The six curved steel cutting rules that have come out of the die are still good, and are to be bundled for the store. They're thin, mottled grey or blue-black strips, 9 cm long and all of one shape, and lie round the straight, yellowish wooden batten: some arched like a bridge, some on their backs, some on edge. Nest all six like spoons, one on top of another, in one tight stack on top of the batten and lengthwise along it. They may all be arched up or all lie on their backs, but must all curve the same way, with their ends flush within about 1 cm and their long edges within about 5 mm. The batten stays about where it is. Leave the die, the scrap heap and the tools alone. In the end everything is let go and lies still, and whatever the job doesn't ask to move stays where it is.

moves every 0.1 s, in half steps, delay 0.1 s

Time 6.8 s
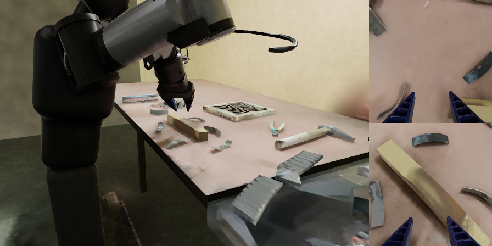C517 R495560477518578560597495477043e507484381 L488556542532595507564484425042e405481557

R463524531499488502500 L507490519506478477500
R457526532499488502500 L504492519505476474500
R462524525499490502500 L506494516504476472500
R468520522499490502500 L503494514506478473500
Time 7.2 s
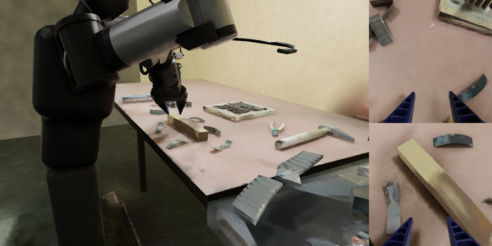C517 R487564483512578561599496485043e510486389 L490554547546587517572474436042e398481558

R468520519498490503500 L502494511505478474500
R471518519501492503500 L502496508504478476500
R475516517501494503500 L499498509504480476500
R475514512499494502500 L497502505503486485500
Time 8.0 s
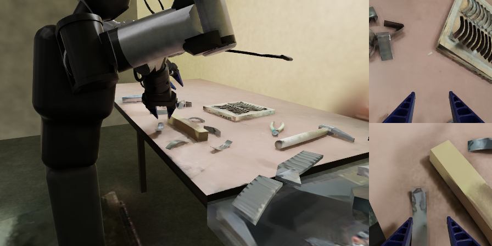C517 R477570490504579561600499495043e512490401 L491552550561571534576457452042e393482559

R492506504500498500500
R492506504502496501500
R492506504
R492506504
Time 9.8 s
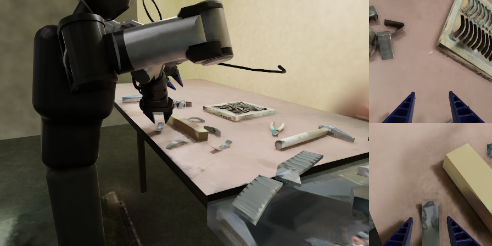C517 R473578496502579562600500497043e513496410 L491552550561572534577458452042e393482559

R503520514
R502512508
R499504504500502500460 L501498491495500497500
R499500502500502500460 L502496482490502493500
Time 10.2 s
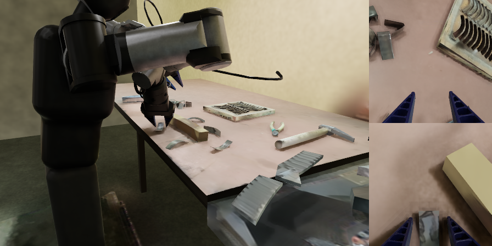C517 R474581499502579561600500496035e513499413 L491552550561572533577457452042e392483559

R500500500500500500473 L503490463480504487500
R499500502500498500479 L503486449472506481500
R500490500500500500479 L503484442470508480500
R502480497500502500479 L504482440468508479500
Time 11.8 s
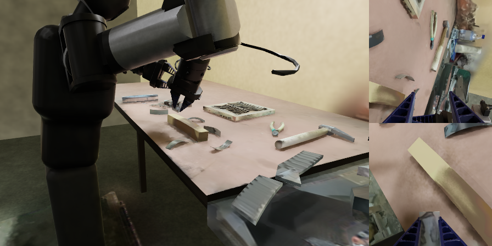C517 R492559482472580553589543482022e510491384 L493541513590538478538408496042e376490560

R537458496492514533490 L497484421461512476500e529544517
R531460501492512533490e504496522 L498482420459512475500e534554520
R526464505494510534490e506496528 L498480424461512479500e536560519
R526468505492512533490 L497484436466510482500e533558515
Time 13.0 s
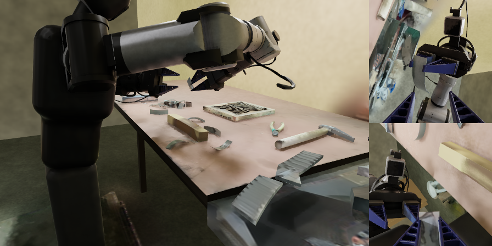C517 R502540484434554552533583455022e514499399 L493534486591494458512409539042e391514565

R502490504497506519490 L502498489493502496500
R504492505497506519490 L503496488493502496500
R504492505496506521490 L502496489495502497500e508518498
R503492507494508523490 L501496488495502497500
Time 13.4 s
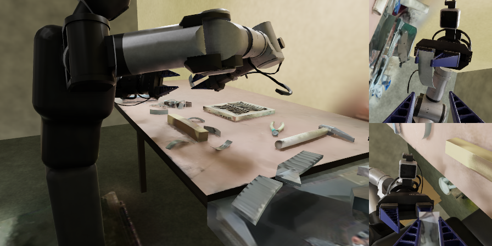C517 R503538485429547553520585452022e515502402 L493534484590490457510410543042e391519565

R504494505495506518490 L501496491
R503496502497504515490 L502496494497500498500
R502496504498504513490 L501496496
R502498501498502506490 L501498496
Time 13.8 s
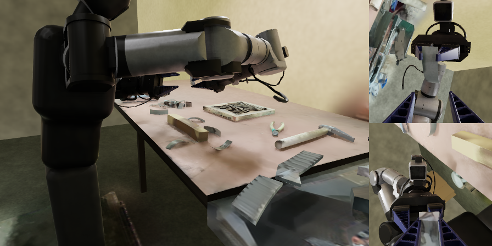C517 R503537486426539555507586449022e515505404 L493533483590488457509411545042e392522564

hold
hold
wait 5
L509500497498500499500
L517498492
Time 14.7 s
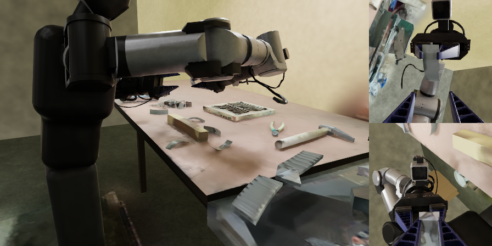C517 R503537486426538555505585448022e515505405 L493533482589487457509411545042e393523564

L531496489498498496500
L539492485
L538494487e555496493
L532492488e549490494
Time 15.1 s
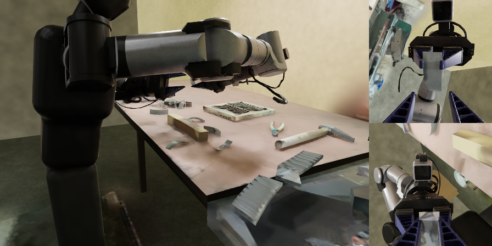C517 R503537486426538555505585448022e515505405 L501532479590485458507412547042e401526563

L524498489
L514498493
L506498499498500499460
L502498501498500499460
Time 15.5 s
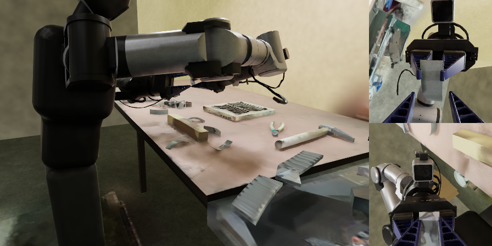C517 R503537486426538555505585448022e515505405 L504532477590485458507412547035e406525562

L502500501500498500472
L502500501500498500479
L501500503500500500479
L501500503500500500479
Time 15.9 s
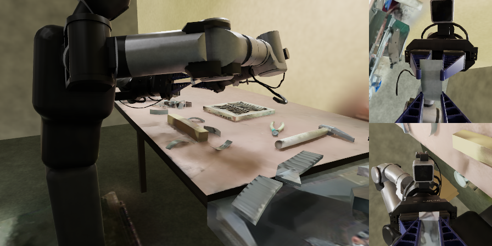C517 R503537486426538555505585448022e515505405 L504532477590484459507412547022e406526562

R500500500500500500517
R500500500500500500517
R500500500500500500514
hold
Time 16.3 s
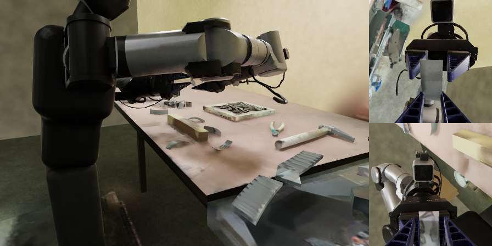C517 R503537486426538555505585448037e515505405 L504532478590484458507412547022e406526562

hold
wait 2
R506498494 L490500501
R512496486 L482502502
R512508472497500491500 L490508515504494505490
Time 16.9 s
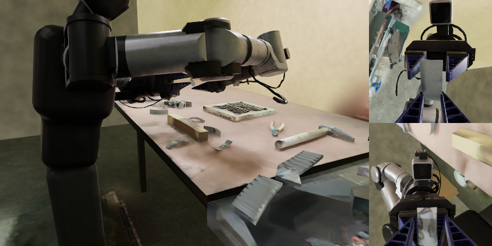C517 R504537485425538555505585448038e515504403 L502532478590484459506412547022e405525562

R507520457492498483500 L502514530505488511490
R494532455489496481500 L521510540506486513490
R483538460488494478500 L537510546507486514490
R478538464487494479500 L541506547508486513490
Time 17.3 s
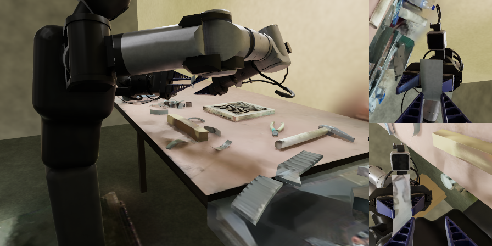C517 R505542477430550551516581443038e514501397 L505535485594494466510411545022e404521563

R473532465488492482500 L545510559510482514490
R482532469490494479500 L542508557510484514490
R484532470488494478500 L542510557509484516490
R488520482493496488500 L525504531506490509490
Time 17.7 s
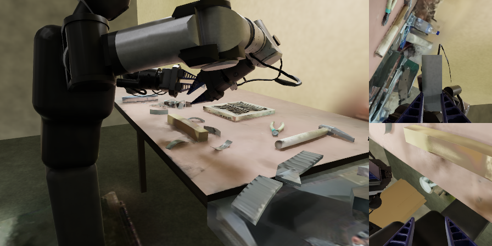C517 R500550469438566542532571437038e513496390 L515538499598509480516410540022e406513563

R489516483494496487500 L519504532504492508490
R493524478491496482500 L526516551506488516490
R488524475488494478500 L532514564508484517490
R491516484493496486500 L518504534506492509490
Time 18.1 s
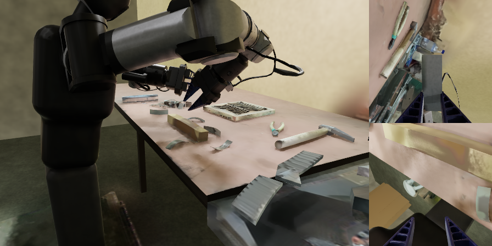C517 R499554466444574537541563434038e512493387 L519540507598517488521410539022e407507563

R492512487494496487500 L512508537506492509490
R493522481491496482500 L509522554506488516490
R489520481490494479500 L512520565507486519490
R488522478488494475500 L492528555506484523490
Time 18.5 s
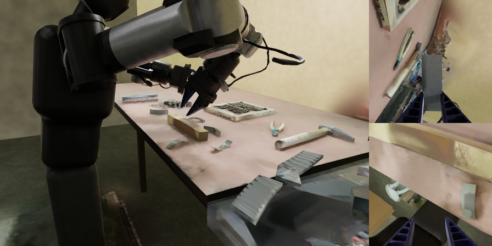C517 R496558462454584529552552432038e510489385 L522544519595530498528412537022e407501563

R489524476486494471500 L474534550508482527490e492474497
R491514484489494483500 L479522524506490516490e496488499
R492512487493494486500 L472516488502492516490
R494518484490496479500 L453530469502488526490
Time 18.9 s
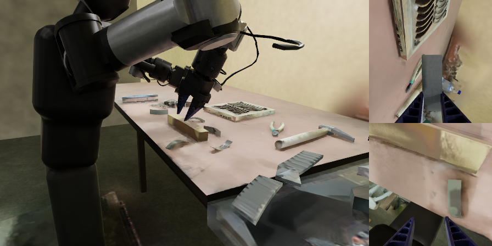C517 R495561458465591521560539430038e509486385 L518550526590543509537415537022e407497562

R492512490493496486500 L464522467504494519490
R494510491493496488500 L471514457502494518490
R496514488491496484500 L466518446499490526490
R492510490494494487500 L476508446501496520490
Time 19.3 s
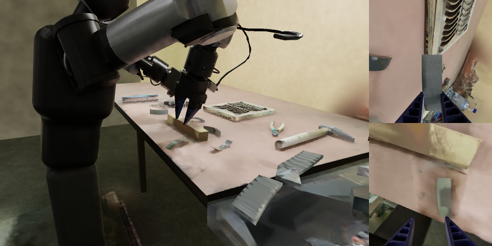C517 R494564456476596514565527429038e508483386 L510555519580558517548422541022e414493559

R494510491494496487500 L481506449500496522490
R495514489491496484500 L474512437496492531490
R491514489491494484500e502498516 L481504435493494532490
R493512488493494486500e502498516 L487502441492496531490e547484462
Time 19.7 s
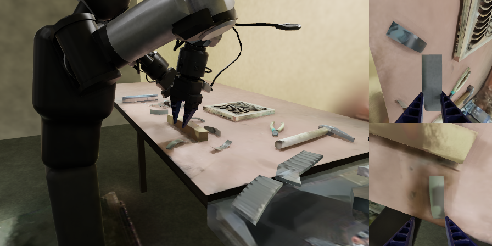C517 R493567453488599507570514430038e508481389 L503559506562576519563438546022e426487551

R492510490493494486500 L490504450489498531490e534490470
R496508492491496484500 L492504451485500531490
R497506493492496487500 L494500458481500528490
R498504496495496489500 L493502460480502527490
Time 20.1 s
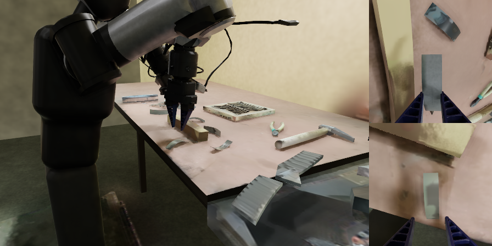C517 R492569451496600502573504431038e507480392 L500561497544589512574457551022e433486545

R499502497497498493500 L496502463478504526490
L496504466476506525490e508498491
L498504470478504519490e503496495
L501502477480504516490
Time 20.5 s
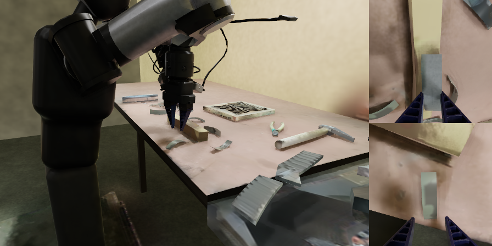C517 R492569451500600500574500432038e507479394 L497561490526597495583481553022e435487544

L497504476479506513490
L499504480482506509490
L499502487488504507490e502496497
L501502488488504507490e499492497
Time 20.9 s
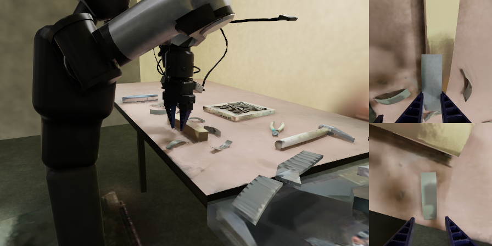C517 R492569451500600500574500432038e507479394 L496562485515597480586496550022e435489545

L499502490488506507490
L500502493487504506490
L498502489484506506490
L498502489480508508490
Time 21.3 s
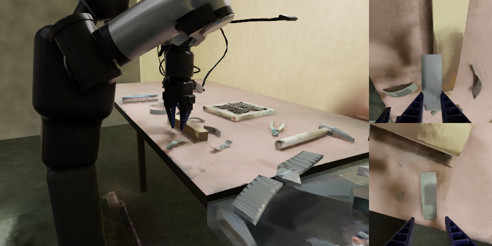C517 R492569451500600500574500432038e507479394 L496562483511595472588504547022e435490545

L500502493484506506490
L502502494488504504490e501500498
L498500492489504505490e502496497
hold
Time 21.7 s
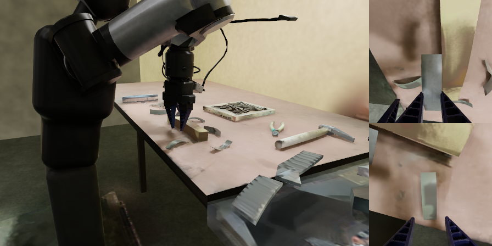C517 R492569451500600500574500432038e507479394 L495562481505592461590513541022e436493546

hold
hold
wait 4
R498510499 L509504504
R498518499 L518508505
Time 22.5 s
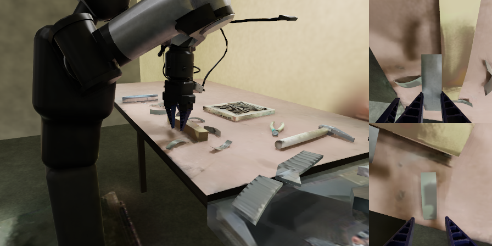C517 R492569451501600500574499432038e507479395 L496563481504591460590514541022e437494545

R496532499 L526518508502500501490
R496540499 L531524511
R493540496 L522528510
R495536497 L513528506502498501490
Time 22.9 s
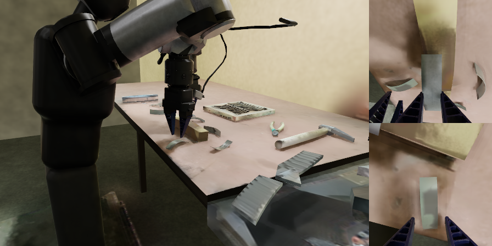C517 R492576451501600500574499432038e508481396 L501566483504592460590514541022e440496543

R497526498 L506520502e507500493
R498516499 L502518504
R499506502501498503462 L501508506502500501514
R499502502501498503462 L501504503500500500513
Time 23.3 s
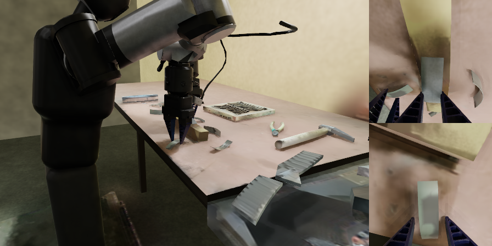C517 R491580450501600500574500433031e509483397 L502570483503592461590514541022e441497542

R499500502502502501477 L499502502500500500510
R499500502500502500479
R499500502500500500479
R499500502500500500479
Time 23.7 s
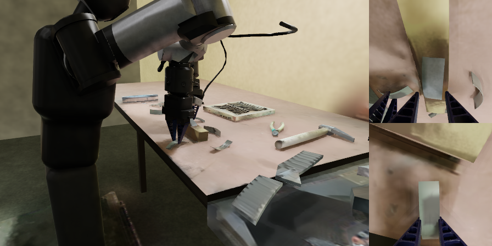C517 R491580450500600500574500433022e509483397 L502570483503592461590515541033e441497542

R499490502 L499490504
R499480502 L499482504500498500500
R503468507500510500490 L491476525502490501500
R502464511500518500490 L481476543503484502500
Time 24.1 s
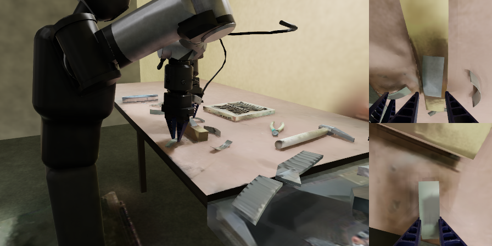C517 R491578450500600499573500432022e509482397 L502568485504592461589515543033e439496543

R504472515503524499490 L476488558505480503500
R503480517501526498490 L471498562506478506500
R503484517500526500490 L471502565506476506500
R503486517500524500490 L472502563506476506500
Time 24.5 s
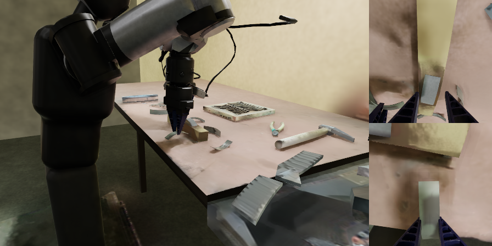C517 R491573453499600500560500420022e508480397 L496566497506593465581516557033e431492549

R503488517501526498490 L474504564506476506500
R502490516500526500490 L475504563505478503500
R501490517500528500490 L472504563507476504500
R502490518500530500490 L471504565506472506500
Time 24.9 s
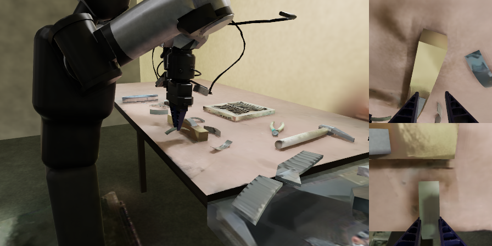C517 R492570456500600500544500410022e507479399 L491567510508595470568516571033e422490554

R502492516500524500490 L477502552504478505500
R503492517500528500490 L477502552506474506500
R503490521500536500490 L475504560507468507500
R502492516500522500490 L482502541507480504500
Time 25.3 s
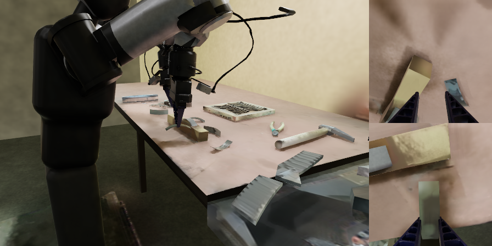C517 R492569460499600500523500403022e507477401 L486567522510596475552516584033e415488557

R502492516500522500490 L484502535506478506500
R501490520500536500490 L480502544507468507500
R503488524500540500490 L479502553507464507500
R503490524500538500490 L479502546507466507500
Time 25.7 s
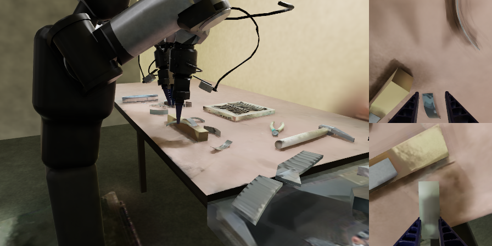C517 R492567464499600500500500400022e506476403 L482568532510598482532514594033e410487558

R503490524501538498490 L481502543507468507500
R502490523498538499490 L483502537507468507500
R503492524500538500490 L485500533507470507500
R503492524500540500490 L487500530507474507500
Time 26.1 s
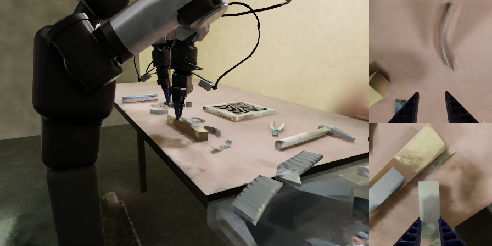C517 R493565469500600500472500404022e505474406 L478569540508599489507510599033e407485558

R502492523500540500490 L488500528506476506500
R503492524500538500490 L491500528504478505500
R503492524500538500490 L492500526505480503500
R503494524500538500490 L493500522505482503500
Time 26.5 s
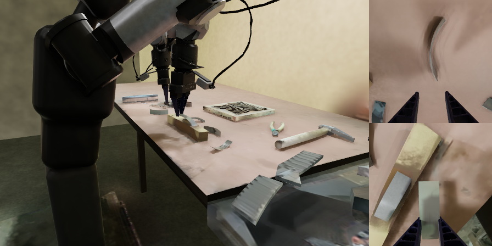C517 R493563473499600500445500417022e503473409 L476569546505600494489507599033e406485558

R502494523500538500490 L492500519505484503500
R503494521500534500490 L493500517503484502500
R503496514501520498490 L496498509502490501500
R502498511499516497490e503506507 L498498511503490502500e504490493
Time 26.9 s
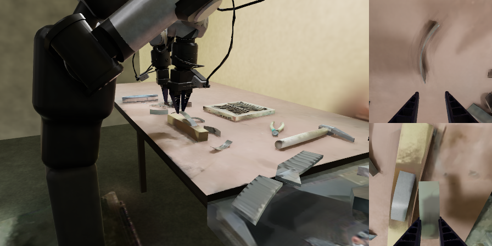C517 R494562478499600501426500433022e502471412 L474569549503600497478504597033e406484558

R501500510498518499490e503508509 L498498511502488504500e507490493
R499500512499518502490 L500498507502488504500
R501498510500518500490 L499500504503490502500
R501500510500518500490 L501500503502492501500
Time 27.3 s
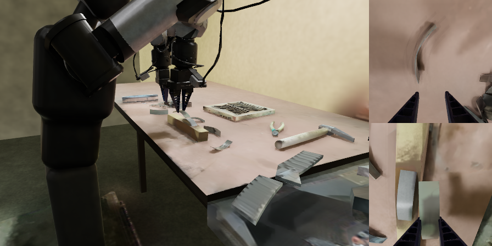C517 R494562480500600500418500443022e502472414 L474569551501600499470502595033e407483557

R501500510500514500490 L499500502502494501500
R500500507500510500490
R501500506500508500490
hold
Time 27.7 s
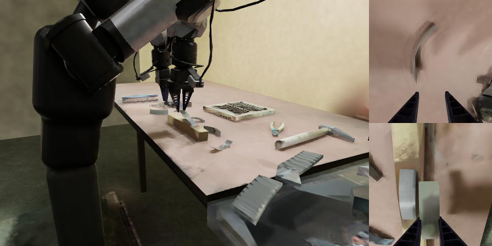C517 R494562481500600500413500451022e501471415 L474569551501600499466501594033e407483557

hold
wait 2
R508502506500502500490 L500504493
R517504507500504500490 L501508488
R529514510500506500490 L501516477
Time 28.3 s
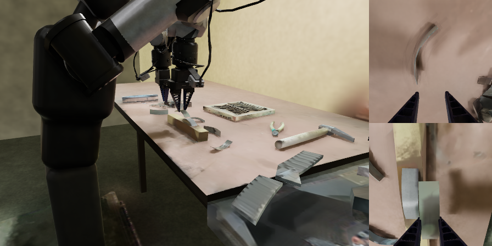C517 R495562482500600500412500453022e501472416 L473570551500600500466500594033e408483557

R537522510 L500524471500502500500
R529526507500504500490 L499532473
R516528506 L500536478
R506522502 L499534487
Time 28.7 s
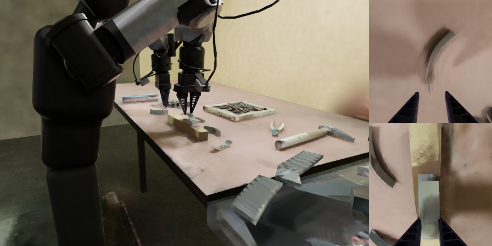C517 R501567484500600501410500456022e503475418 L474576545501600500467500594033e410484557

R503514499e510518499 L499530494
R503508499e509516497 L498520499
L498514499
R501500498500500500514 L500508500500500500466
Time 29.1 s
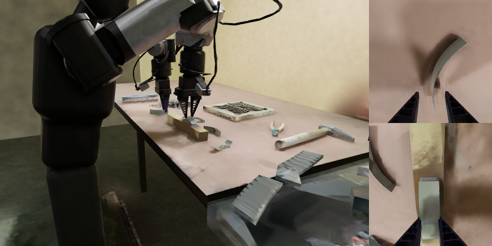C517 R501569484500600500410500456022e504478418 L474580545500600500467500594033e411485557

R501500498500500500513 L500504500500500500466
R501500498500500500511 L501502498498500499480
hold
L500500500
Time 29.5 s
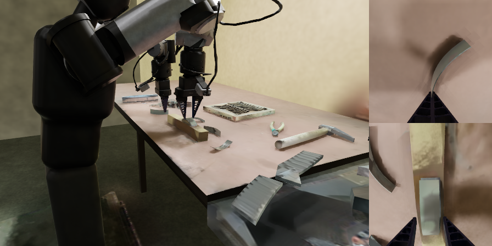C517 R501569484500600500410500456034e504478418 L474580545500600500467500594001e411485557

hold
hold
R500490500 L499490497
R498478499 L501480496
R491460499508492498500 L508460477492500504499
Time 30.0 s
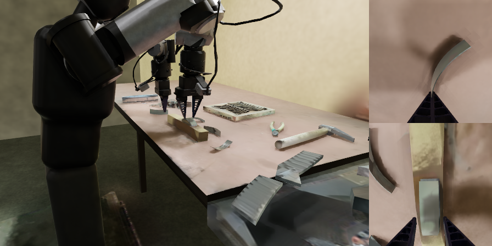C517 R501568484500600500410500456034e504477417 L473579544500600499467501594001e411485557

R483446496515486496500 L514446457486500507499
R478450493518484495500 L524450446482500505499
R478460493518482495500 L523460443481498507499
R478466493518482495500 L522464442481498507499
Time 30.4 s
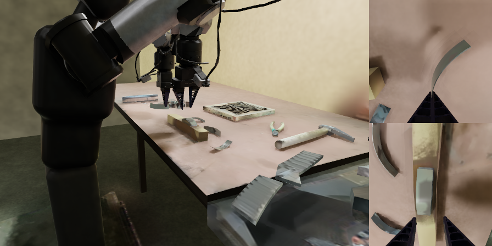C517 R498559482502599510415507448034e503473409 L475571534495599488466510594001e414483555

R485478497511488495500 L516476465489500502499
R486480496512488496500 L514478464488500504499
R484474494518484495500e502502451 L515470448483498508499
R483470493518482495500 L520468444483498508499
